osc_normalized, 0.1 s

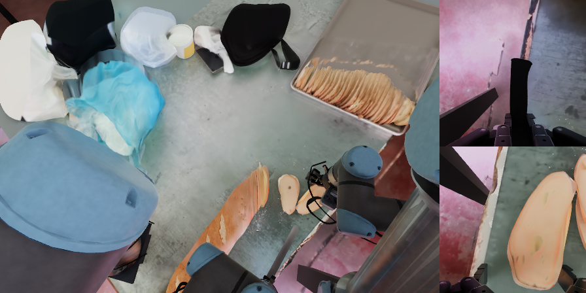R 309 -221 3, 0 0 -100, 35 94 0, 88. L -24 -68 52, -4 -8 -100, 36 93 -9, 21. Camera 84 -9 871, 34 18 -92, 22 -97 -11

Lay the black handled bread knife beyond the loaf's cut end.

[0.001, 0.010, 0.031, 0.001, -0.001, -0.004, -1.00, 0.000, 0.000, 0.000, 0.000, 0.000, 0.000, 0.99]
